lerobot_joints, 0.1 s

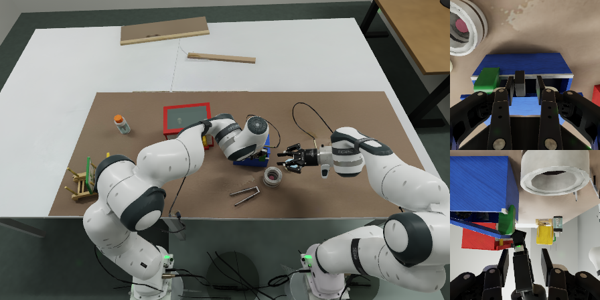R joints 16 -20 -20 -158 76 118 43, 389 -192 154, 15 91 -39, -99 15 -3, 42. L joints -34 9 -19 -116 16 132 127, 423 -65 129, 21 -3 -98, 12 99 0, 34. Camera -143 49 1130, 51 0 -86, 0 -100 -1
{"right_j1.pos": 16.3, "right_j2.pos": -19.7, "right_j3.pos": -20.4, "right_j4.pos": -157.9, "right_j5.pos": 75.6, "right_j6.pos": 117.9, "right_j7.pos": 42.8, "right_grip.pos": 47, "left_j1.pos": -33.6, "left_j2.pos": 8.7, "left_j3.pos": -19.1, "left_j4.pos": -115.9, "left_j5.pos": 16.2, "left_j6.pos": 132.4, "left_j7.pos": 126.7, "left_grip.pos": 38}

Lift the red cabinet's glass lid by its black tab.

{"right_j1.pos": 16.3, "right_j2.pos": -19.7, "right_j3.pos": -20.4, "right_j4.pos": -157.9, "right_j5.pos": 75.6, "right_j6.pos": 117.9, "right_j7.pos": 42.8, "right_grip.pos": 48, "left_j1.pos": -33.7, "left_j2.pos": 7.7, "left_j3.pos": -19.2, "left_j4.pos": -116.1, "left_j5.pos": 15.5, "left_j6.pos": 131.2, "left_j7.pos": 127.0, "left_grip.pos": 39}
